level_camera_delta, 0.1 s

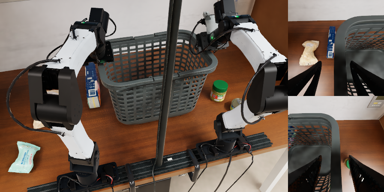R 235 508 836, -18 70 69, 97 1 24, 64. L -179 520 762, -17 78 60, 97 1 25, 64. Camera 791, 0 68 73, 100 0 0

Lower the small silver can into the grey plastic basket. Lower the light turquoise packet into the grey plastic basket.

R498509500497499499502 L501501502500500500501
